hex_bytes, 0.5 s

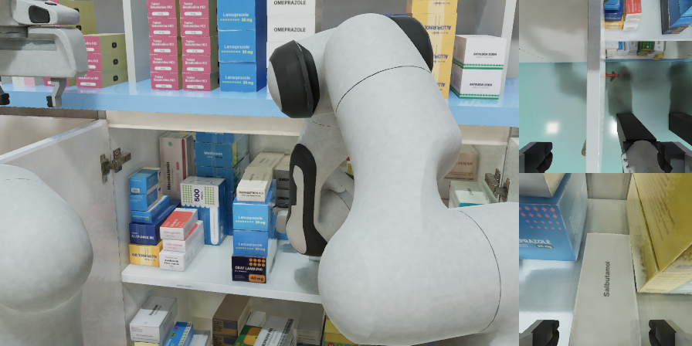R 146 508 1132, 14 85 51, 98 -3 -21, 66. L -363 127 811, 0 100 -1, 98 0 -21, 78. Camera 563, 0 29 96, 100 0 0

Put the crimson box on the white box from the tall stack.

7889AB4447C5C128C2000800800800800800800000
